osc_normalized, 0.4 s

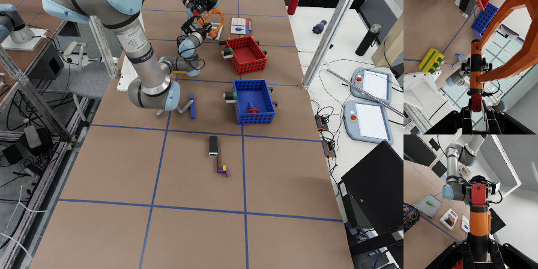R 380 191 238, 32 94 -15, 64 -10 77, 35. L 310 222 304, -12 -98 -14, 63 -18 76, 25. Camera 416 -1124 1014, -3 58 -82, 100 6 1

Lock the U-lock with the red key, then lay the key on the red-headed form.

[0.000, 0.000, 0.000, 0.000, 0.000, 0.000, 1.00, -0.020, -0.004, -0.022, -0.397, 0.203, 0.384, 0.99]
